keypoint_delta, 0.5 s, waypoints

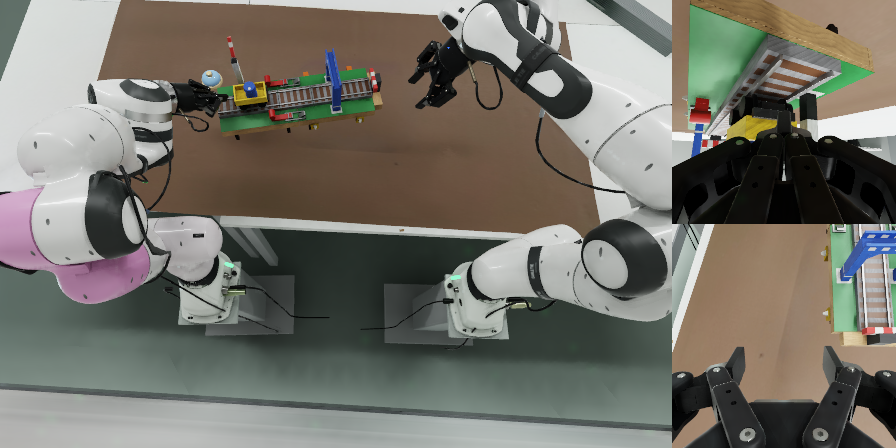R 202 768 573, -47 88 -7, -17 -1 99, 70. L -310 910 661, 61 63 48, -62 0 78, 0. Camera 1042, 1 95 30, 100 -1 0

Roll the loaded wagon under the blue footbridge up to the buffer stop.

R500500500501500495499500504 L548501510502500496497500503
